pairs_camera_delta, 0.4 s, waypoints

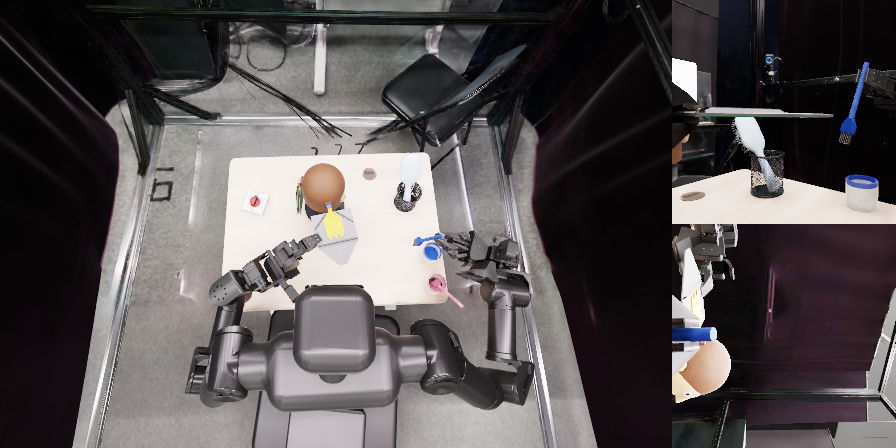R 305 41 1047, -93 -36 -13, 32 -91 26, 9. L -58 45 1119, 84 -51 18, -1 33 94, 2. Camera 1270, 1 -33 -94

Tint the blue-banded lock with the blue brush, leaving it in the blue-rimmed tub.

R: position x=+66 y=+17 z=+71 rotation rx=-10.5 ry=+8.3 rz=+11.9 grip=-9 | L: position x=+0 y=-1 z=+0 rotation rx=+0.2 ry=-0.1 rz=-0.1 grip=-2
